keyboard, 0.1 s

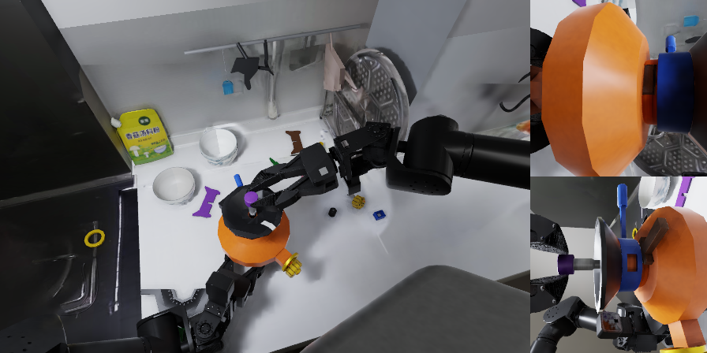R -22 503 293, -91 32 -27, 28 0 -96, 27. L -25 723 292, 37 20 91, 93 0 -38, 46. Camera 766, 0 83 56, 100 0 0

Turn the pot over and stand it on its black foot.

R> f2 x27 L> x46
